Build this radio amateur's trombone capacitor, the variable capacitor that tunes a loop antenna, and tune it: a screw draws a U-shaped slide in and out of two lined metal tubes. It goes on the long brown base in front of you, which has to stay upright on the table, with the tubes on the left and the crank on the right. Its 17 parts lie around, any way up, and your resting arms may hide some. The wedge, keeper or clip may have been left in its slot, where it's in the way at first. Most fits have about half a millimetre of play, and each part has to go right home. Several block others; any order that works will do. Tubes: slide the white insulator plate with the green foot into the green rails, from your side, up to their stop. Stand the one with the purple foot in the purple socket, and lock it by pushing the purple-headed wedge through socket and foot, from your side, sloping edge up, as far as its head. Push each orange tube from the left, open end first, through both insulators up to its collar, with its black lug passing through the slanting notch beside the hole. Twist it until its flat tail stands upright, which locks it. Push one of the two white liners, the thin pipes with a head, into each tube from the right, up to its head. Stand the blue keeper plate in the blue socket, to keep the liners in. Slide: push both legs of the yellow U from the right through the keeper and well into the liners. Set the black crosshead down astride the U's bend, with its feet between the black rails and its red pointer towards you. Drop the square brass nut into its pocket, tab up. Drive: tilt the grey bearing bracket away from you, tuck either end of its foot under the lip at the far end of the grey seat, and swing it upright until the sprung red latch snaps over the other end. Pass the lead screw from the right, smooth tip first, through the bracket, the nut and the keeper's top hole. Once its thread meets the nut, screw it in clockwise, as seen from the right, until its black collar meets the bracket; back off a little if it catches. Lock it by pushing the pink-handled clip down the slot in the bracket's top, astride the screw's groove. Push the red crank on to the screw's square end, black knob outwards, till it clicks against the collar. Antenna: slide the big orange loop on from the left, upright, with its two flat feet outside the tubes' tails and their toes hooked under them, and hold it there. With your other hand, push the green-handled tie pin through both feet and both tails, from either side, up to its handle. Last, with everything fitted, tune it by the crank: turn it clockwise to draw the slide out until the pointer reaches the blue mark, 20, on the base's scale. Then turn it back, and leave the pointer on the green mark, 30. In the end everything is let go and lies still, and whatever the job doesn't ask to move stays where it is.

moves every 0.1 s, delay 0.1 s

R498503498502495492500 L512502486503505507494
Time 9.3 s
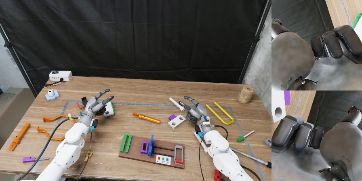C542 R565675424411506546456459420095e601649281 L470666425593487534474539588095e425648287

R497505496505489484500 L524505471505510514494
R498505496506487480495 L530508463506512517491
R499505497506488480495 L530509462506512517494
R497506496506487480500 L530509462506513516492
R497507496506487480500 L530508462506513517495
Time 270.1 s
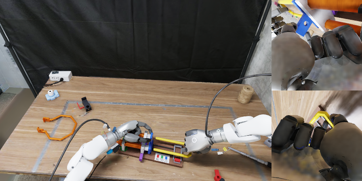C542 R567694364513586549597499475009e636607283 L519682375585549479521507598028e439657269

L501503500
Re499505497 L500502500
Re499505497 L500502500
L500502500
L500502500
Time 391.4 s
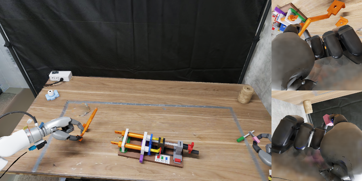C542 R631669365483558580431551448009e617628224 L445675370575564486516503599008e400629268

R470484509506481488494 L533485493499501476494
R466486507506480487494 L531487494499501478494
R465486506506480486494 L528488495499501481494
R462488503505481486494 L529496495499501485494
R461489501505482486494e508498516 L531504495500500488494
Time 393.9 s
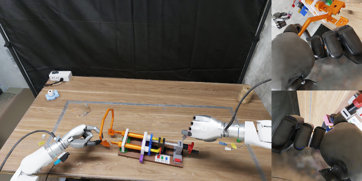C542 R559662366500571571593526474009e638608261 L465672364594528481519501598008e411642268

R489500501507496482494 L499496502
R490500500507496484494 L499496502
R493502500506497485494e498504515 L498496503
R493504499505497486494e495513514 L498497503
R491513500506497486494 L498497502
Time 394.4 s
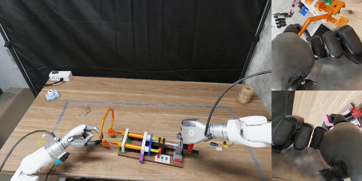C542 R557665366517562577598500478009e637608267 L465672364594528481519502598008e411642268

R491522501507497483494 L499496502
R492518497503497490494 L499496502
R492505496501497497494e495511504 L499496502
R498498500e497509499 L499496502
R499497501 L499496502
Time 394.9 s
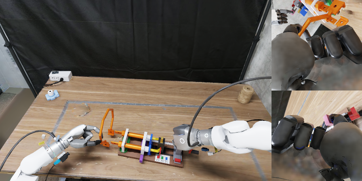C542 R555671366523555580597487481009e636613273 L464672364594528481519502598008e411642268

R500498501 L499496502
L499496502
L499497502
L499498502
L499498501
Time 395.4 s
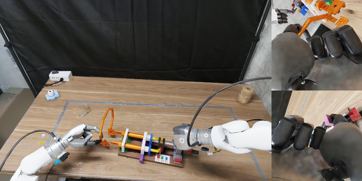C542 R555671366523554581597487481008e635614272 L464672365594528482519501598008e411642268

L499498501
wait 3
R500501499500501502494
R500502499500501503494
R499502498500501504494
R500503498500502504494e496513486
R501502499e496513490
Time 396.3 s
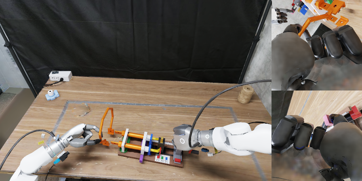C542 R554671366522554581597490480008e635614270 L464671365594528482519501598008e411642268

hold
hold
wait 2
R499502499
R498503499
R499504499
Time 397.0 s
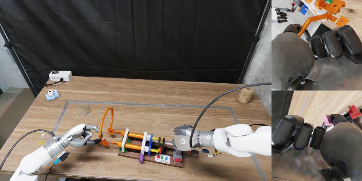C542 R555672366522555581597492478008e634617268 L464671365594528482519501598008e411642268

R499505499
R499505500
R499505499
R499503499e497506497
R500502500e498505497
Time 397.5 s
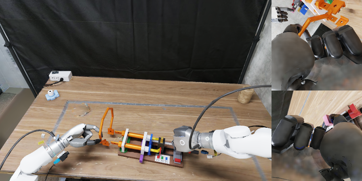C542 R554673366522555581597492478008e634618267 L464671365594528482519501598008e411642268

hold
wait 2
R500502499
R500502499
R501502499
R501503498
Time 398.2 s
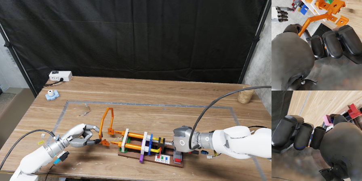C542 R554674366522555581597492478008e633619267 L464671365594528482519501598008e411642268

R500504498
R500505498
R499504498
R499504497
R498504498
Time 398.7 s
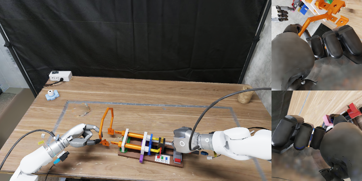C542 R554675366522554581597492478008e633620266 L464671365594528482519501598008e411642268

R498503498
R499503499
R499502500
R500503500
R500505499
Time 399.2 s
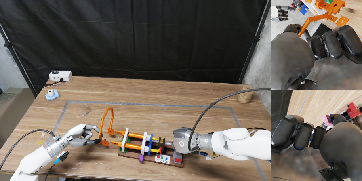C542 R554676366522555581597492478008e633620267 L464671365594528482519501598008e411642268

R501504499
R501503498
R500502498
R500502499
R500502499
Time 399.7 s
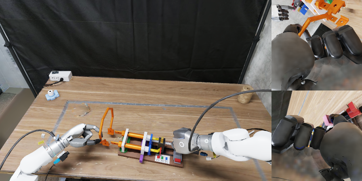C542 R554677366522555581597492478008e633620266 L464671365594528482519501598008e411642268

R500503498
R500503499
R500503499
R500500500
hold
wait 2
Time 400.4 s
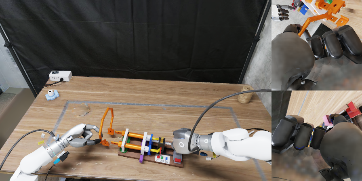C542 R554677366522555581597492479008e633620266 L464671365594528482519501598008e411642268

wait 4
R500503500
R500506500
R500508499
R500509499
R500509499
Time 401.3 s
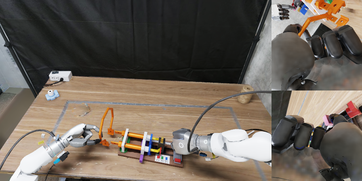C542 R554678366522554581597492479008e633621266 L464671365594528482519501598008e411642268

R501509499
R501507499
R501505499
R501503499
R501503499
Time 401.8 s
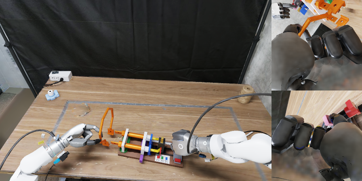C542 R554680366522554581597493479008e632621266 L464671365594528482519501598008e411642267

R501503499
R501503499
R501503499
R501503499
R501503499
R501503499
R501502499 L502500500501499500494
R501502499 L504499499502498499494
R501503499 L505499498502497499494
R501503499 L506501497502497499494
R501502499 L504501497
R501502499 L502501498
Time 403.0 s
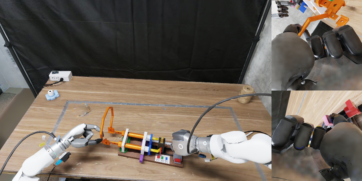C542 R554680366522554581597493479008e632621266 L466671365595528487515497599008e412643266

R501503499
R501503499
R501502499
R501502499
R501503499
R501503499
R501502499
R501502499 L501501499
R501503499 L503501498
R501503499 L504500498
R501502499 L505500499
R501502499 L505500500
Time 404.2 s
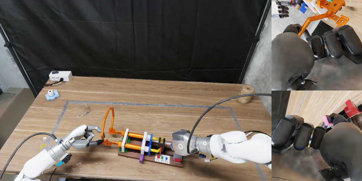C542 R554680366522554581597493479008e632621266 L467671364595528487514497599008e412643264

R501503499 L505500500
R501503499 L505499499
R501502499 L505500499
R501502499 L503500499
R501503499
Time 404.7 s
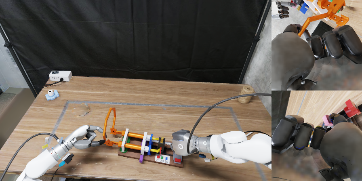C542 R554680366522554581597493479008e632621266 L469671364595528487514497599008e412643264

R501503499
R501502499
R501502499
R501503499
R501503499
R501502499
R501502499 L505500499
R501503499 L509499498
R501503499 L510499498
R501502499 L508499499
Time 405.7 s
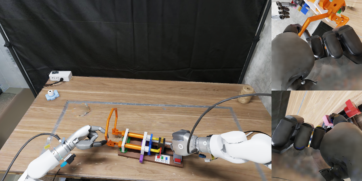C542 R554680366522554581597493479008e632621266 L472671363595528487515497599008e413644263

R501502499 L507499499
R501503499 L506499499
R501503499 L506499499
R501502499 L505498499
R501502499 L505498500
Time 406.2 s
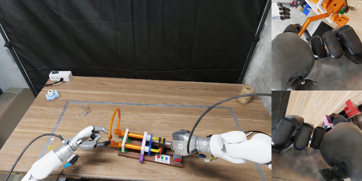C542 R554680366522554581597493479008e632621266 L475671362595528487515497599008e413644261

R501503499 L502499500
R501503499
R501502499
R501502499
R501503499
R501503499
R501502499
R501502499
R501502499
R500501500501500500495
R500501500501500500514
R501501500500500500508
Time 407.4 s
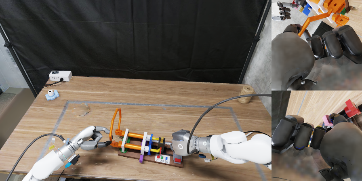C542 R554680366522554581597493479008e632621266 L476671362595528487515497599008e413644261

R501501500500500500518
R500499500500500500513 L500499500
R499498499500500500509 L499499500
R499497499
R497491490 L499500501
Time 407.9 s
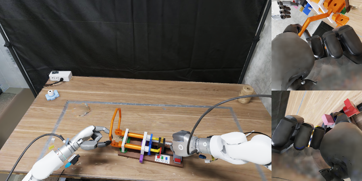C542 R554681365522554581597492478024e633621264 L476670362595527487514497599008e413644261

R495485482 L499499501
R500480480500501501500
R507478484500503501500
R521479498499507502500
R529482508498509503500
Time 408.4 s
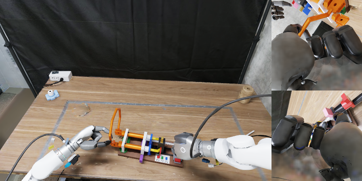C542 R555674358524556579597494476024e634618259 L475670362595527487514497599008e413644261

R536483516499511502500
R525488512500507501500
R525494511499507502500
R529498511497509503500
R535498515498510503500
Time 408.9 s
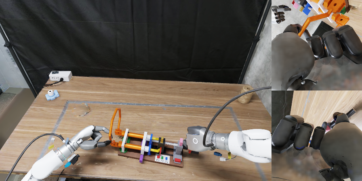C542 R569669362533561572592497461024e634617255 L475670362595528487515497599008e413644261

R535501516498510503505
R535504514497511504505
R533505513497510504500
R534506514498510503500
R534507514498510503500
